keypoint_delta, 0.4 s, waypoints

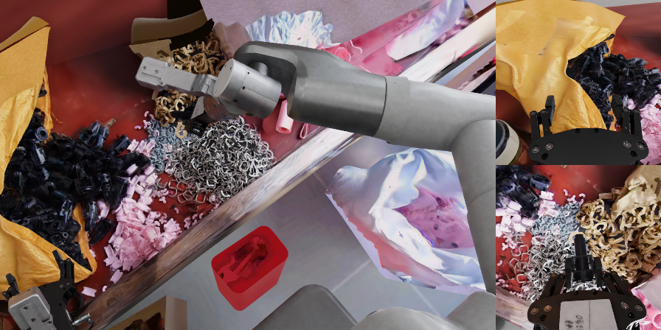R -98 969 442, -40 88 25, 32 -13 94, 26. L -334 943 159, -48 27 83, 87 2 50, 70. Camera 1104, 0 94 34, 100 0 0

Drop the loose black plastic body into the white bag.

R549484506536511502510517454
